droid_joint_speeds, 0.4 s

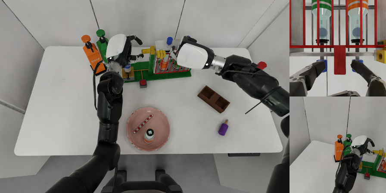R joints -58 -52 63 15 -90 -5 -34, 580 -167 230, 94 8 -34, -9 100 0, 42, tips 4 117 185, 6 182 179, 0 118 110, -25 125 117, -49 124 113. L joints -37 -12 3 1 69 16 -28, 582 -3 216, 41 -67 -62, 88 10 47, 35, tips 5 123 190, 4 175 185, 10 119 114, 34 124 118, 58 125 113. Camera 151 2 717, 40 -3 -92, -2 -100 3

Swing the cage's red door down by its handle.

[-0.02, -0.01, 0.02, 0.01, -0.01, -0.01, -0.02, 0.67, 0.000, 0.003, -0.001, 0.001, -0.008, -0.001, 0.000, 0.000, 0.000, 0.000, 0.000, 0.000, 0.000, 0.000, 0.000, 0.00, 0.00, 0.00, 0.00, 0.00, 0.00, 0.00, 0.58, 0.000, 0.000, 0.000, 0.000, 0.000, 0.000, 0.000, 0.000, 0.000, 0.000, 0.000, 0.000, 0.000, 0.000, 0.000]
